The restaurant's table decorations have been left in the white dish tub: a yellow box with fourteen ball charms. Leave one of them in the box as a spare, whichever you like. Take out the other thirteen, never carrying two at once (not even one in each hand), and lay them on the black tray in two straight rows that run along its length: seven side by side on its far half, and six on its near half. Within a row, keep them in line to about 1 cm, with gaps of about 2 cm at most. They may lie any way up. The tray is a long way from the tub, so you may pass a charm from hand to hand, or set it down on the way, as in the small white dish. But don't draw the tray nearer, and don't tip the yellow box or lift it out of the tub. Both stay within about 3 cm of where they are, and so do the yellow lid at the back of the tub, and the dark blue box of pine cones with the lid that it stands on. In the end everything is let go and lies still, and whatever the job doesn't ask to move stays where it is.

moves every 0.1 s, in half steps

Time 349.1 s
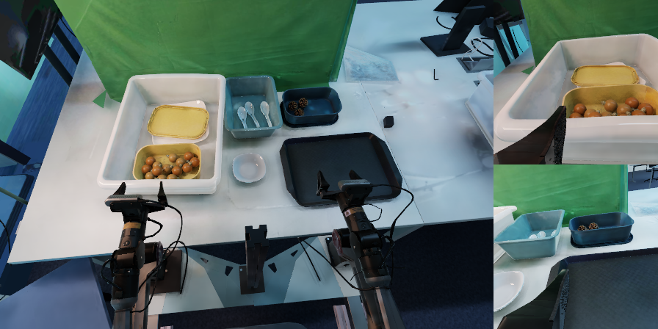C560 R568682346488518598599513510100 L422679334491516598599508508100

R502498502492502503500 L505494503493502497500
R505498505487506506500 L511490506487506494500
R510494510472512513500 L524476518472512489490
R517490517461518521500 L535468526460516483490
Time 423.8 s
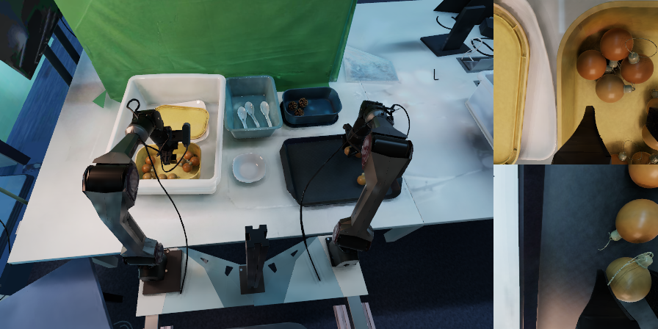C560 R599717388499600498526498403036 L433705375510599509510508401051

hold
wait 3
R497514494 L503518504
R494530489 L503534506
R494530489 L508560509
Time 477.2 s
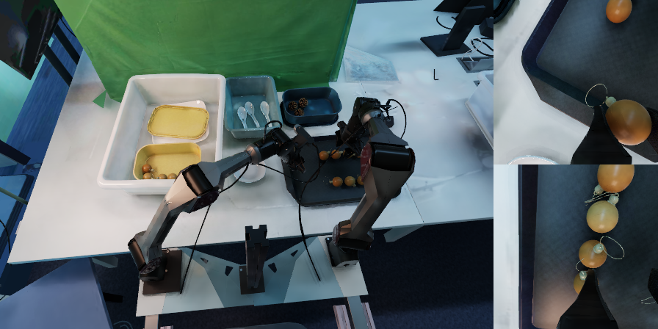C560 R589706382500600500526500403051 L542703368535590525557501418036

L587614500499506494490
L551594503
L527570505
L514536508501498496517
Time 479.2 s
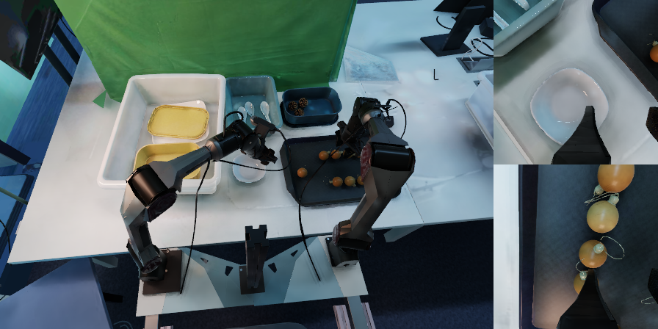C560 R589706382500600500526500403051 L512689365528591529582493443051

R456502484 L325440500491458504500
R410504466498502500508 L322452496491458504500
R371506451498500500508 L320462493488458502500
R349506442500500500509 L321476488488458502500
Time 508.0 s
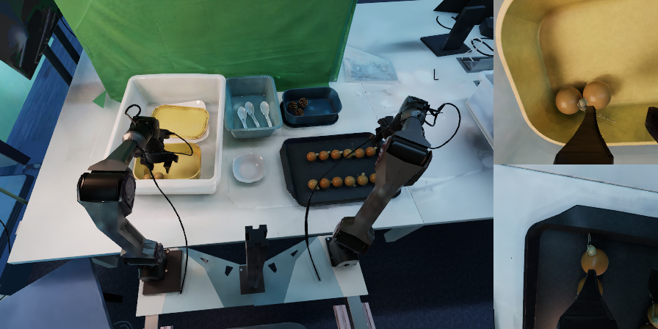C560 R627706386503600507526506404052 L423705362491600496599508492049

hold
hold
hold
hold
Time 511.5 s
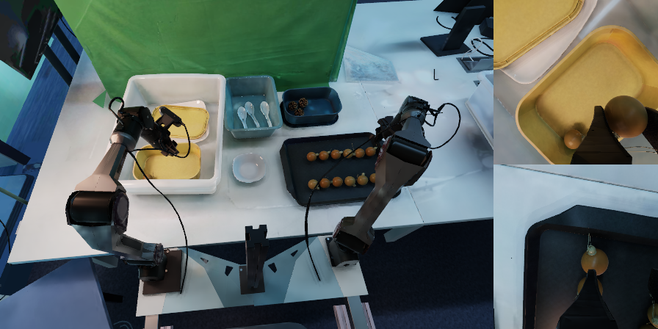C560 R627706386503600507526506404052 L435685369511597522578505438036

L512476500
L510480500
L506488501
L504494499
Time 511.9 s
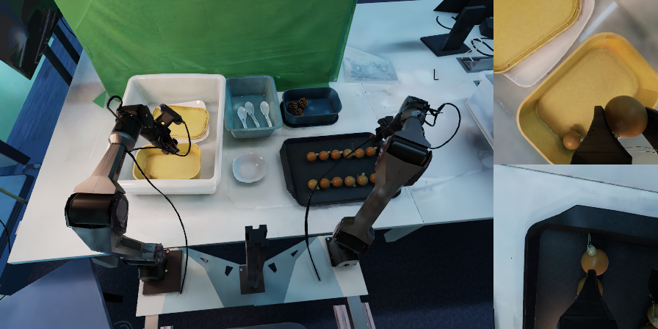C560 R627706386503600507526506404052 L436682369513596524578505438036

hold
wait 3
L525494504502502500490
L550488507504506497490
L596478513507510495490
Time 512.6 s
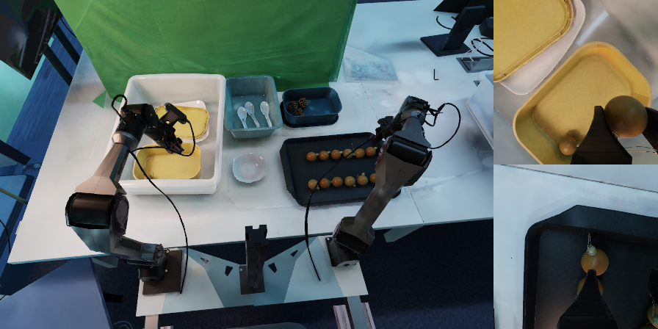C560 R627706386503600507526506404052 L442680369515596525576505435036

L629474517509512492490
L652480521509514492490
L659490526511514492490
L662504529511514492490
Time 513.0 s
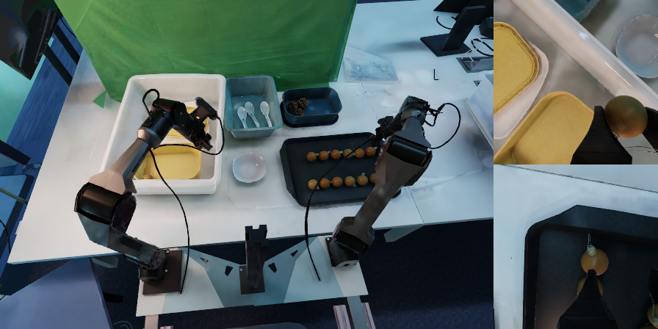C560 R627706386503600507526506404052 L465676370522594527569505428036

L662512531513514492490
L663528533513514492490
L663540533515514491490
L660554531515514491490
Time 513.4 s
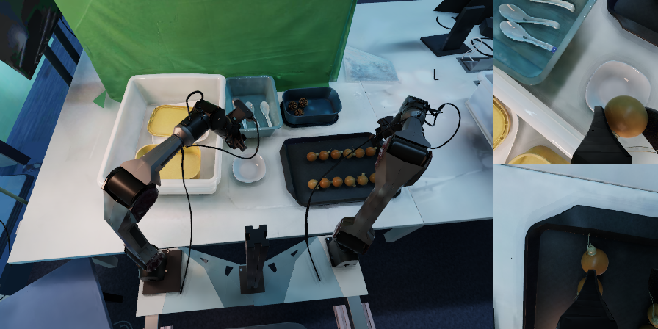C560 R627706386503600507526506404052 L496680374531590531561506421036

L658562532515514491490
L658566532516516489490
L658568532516516489490
L658568530516516489490
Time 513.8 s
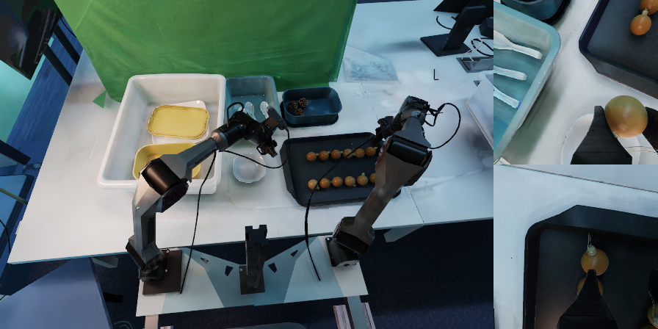C560 R627706386503600507526506404052 L519689377538587533554508416036

L658568530516516489490
L647582528514514489490
L639594525513514492490
L595594521509508494490
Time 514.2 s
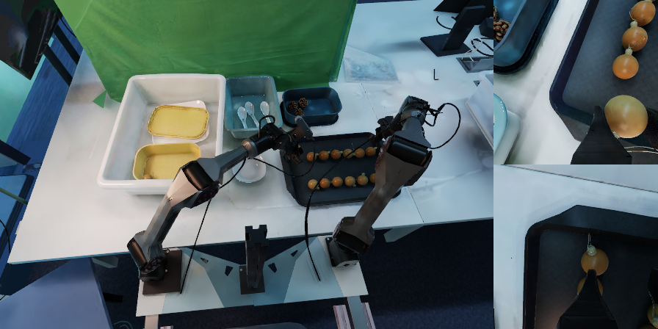C560 R627706386503600507526506404052 L545703380546582534546511412036

L555586514506502497490
L523552514
L511522514
L506504513
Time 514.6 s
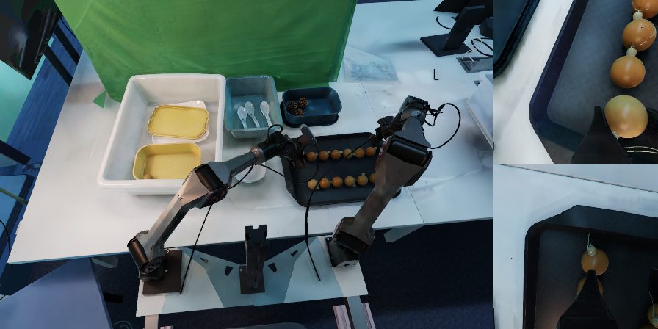C560 R627706386503600507526506404052 L551714381546582534544511411036

L504502511
L504504509
L501506508
L499506504
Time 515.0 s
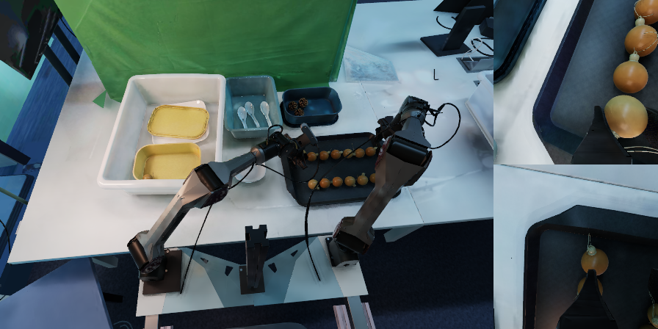C560 R627706386503600507526506404052 L552713382547581535545512412036

L498506502
hold
hold
hold
L498516498
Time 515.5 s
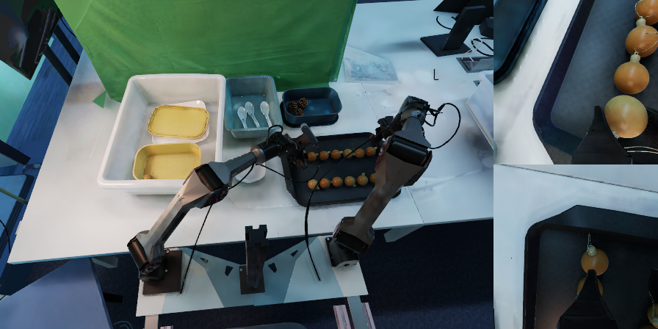C560 R627706386503600507526506404052 L552714382548580536545513412036

L498532498
L498536498
L498536498
L498522498500500502515
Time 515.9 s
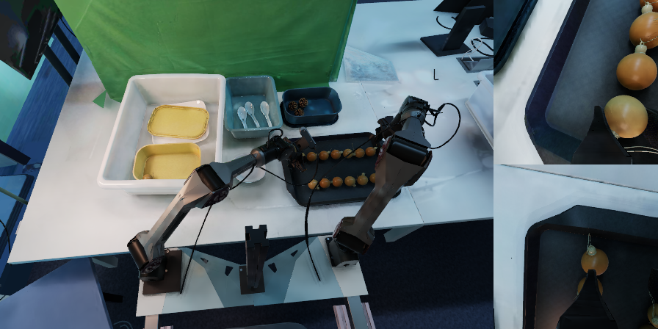C560 R627706386503600507526506404052 L551718382547580536545513412038

L498510500500500500515
L500504500500500500509
hold
L498504498
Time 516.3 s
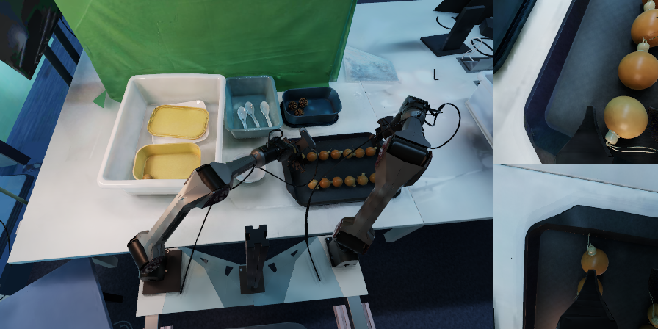C560 R627706386503600507526506404052 L551719382547580536545513412049

hold
hold
hold
L495480495
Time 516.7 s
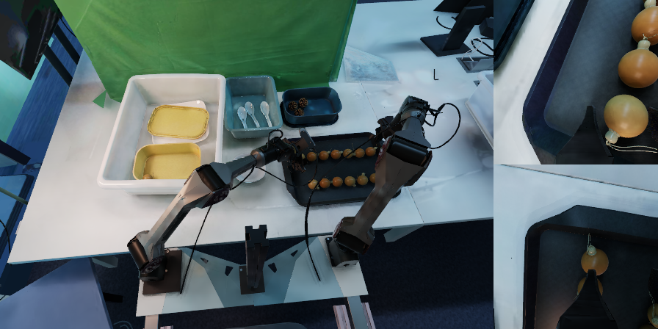C560 R627706386503600507526506404052 L551720382547581536545513412049

L490460492
L468420480500500498500
L448384469499500494500
L417380456499500492500
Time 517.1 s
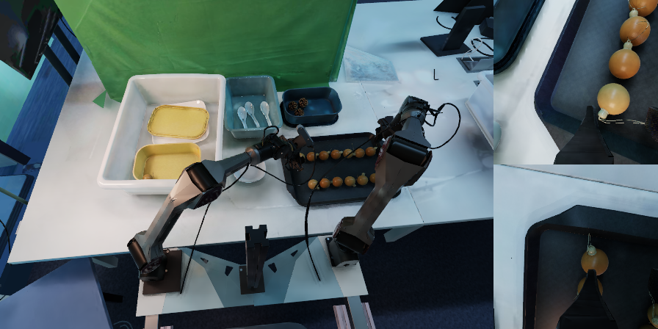C560 R627706386503600507526506404052 L546709378548580535545512412049

L395392450498498488500
L381408449500498488500
L379414449501498486500
L381414449501498486500
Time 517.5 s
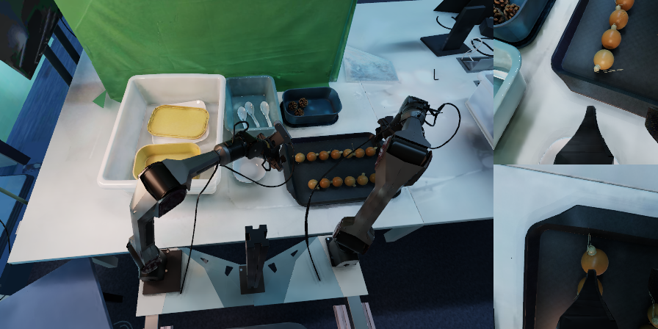C560 R627706386503600507526506404052 L526694368552578535547508412049

L385416448501498486500
L409432458500498488500
L433448470500500490500
L464470482
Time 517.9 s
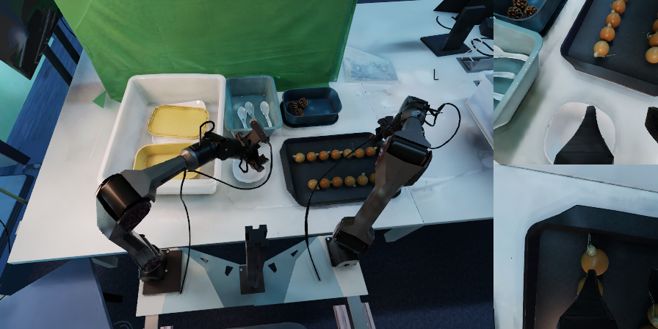C560 R627706386503600507526506404052 L512683363556574536549506413049

L484486489
L492494491
L495496493
L495496493
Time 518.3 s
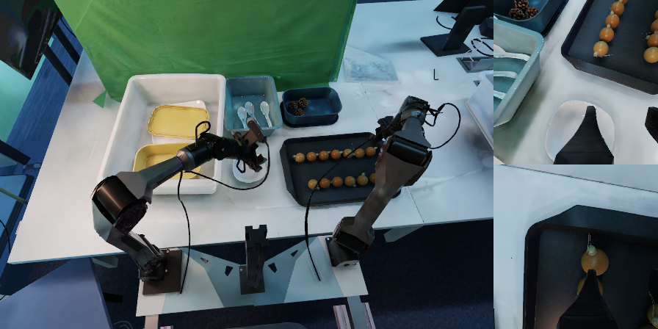C560 R627706386503600507526506404052 L511682362557574536548505413049

L495496493
L497496494
hold
hold
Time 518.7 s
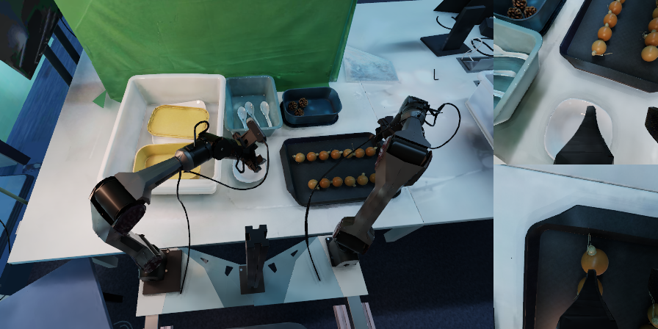C560 R627706386503600507526506404052 L510682361557574535548505412049

hold
hold
hold
hold
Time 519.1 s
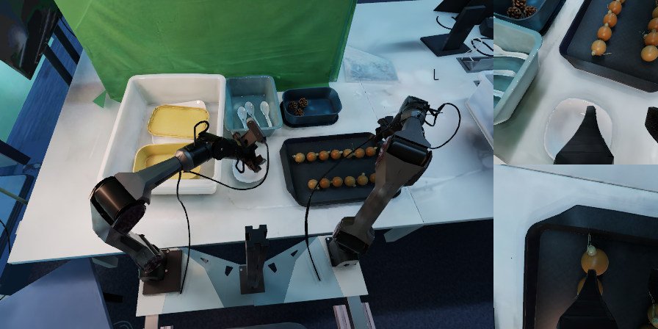C560 R627706386503600507526506404052 L510682361557574535548504412049

hold
hold
hold
hold
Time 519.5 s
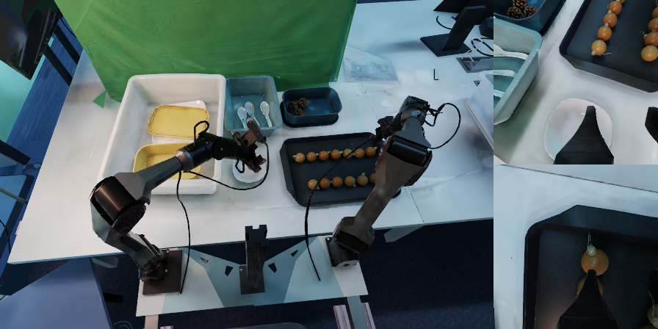C560 R627706386503600507526506404052 L510682361557574535548504412049

hold
hold
hold
hold
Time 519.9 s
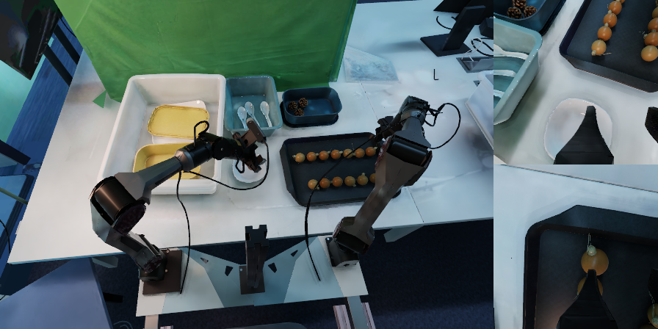C560 R627706386503600507526506404052 L510682361557574535548504412049

done
